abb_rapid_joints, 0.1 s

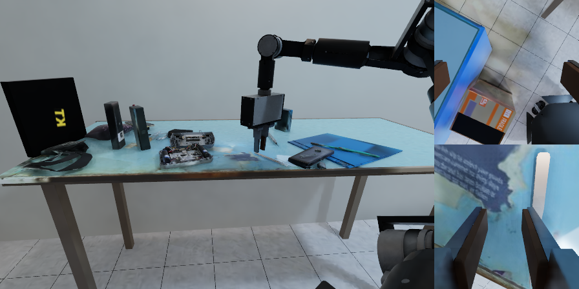R joints 55 60 -46 -71 136 96 22, 521 -496 42, 0 1 -100, 5 -100 -1, 22. L joints -37 70 -37 -70 -96 135 -57, 538 428 217, 31 -2 -95, -4 -100 1, 74. Torso joints 254. Base. Head -36 22. Camera 110 -26 291, 75 -55 -37, -59 -81 0
T_ROB_R: MoveAbsJ [55.0,60.3,-46.1,-70.9,136.4,96.1,21.6], vmax, fine, tool0;
T_ROB_R: g_MoveTo 21.9;
T_ROB_L: MoveAbsJ [-37.1,69.9,-37.2,-70.0,-96.0,135.4,-57.0], vmax, fine, tool0;
T_ROB_L: g_MoveTo 74.0;
Set_torso [254.1];
Set_base [0.0,0.0,0.0];
Set_head [-35.9,21.9];

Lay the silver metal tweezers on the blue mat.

T_ROB_R: MoveAbsJ [55.2,59.8,-46.4,-71.0,136.2,96.3,21.1], vmax, fine, tool0;
T_ROB_R: g_MoveTo 22.2;
Set_head [-35.7,21.9];
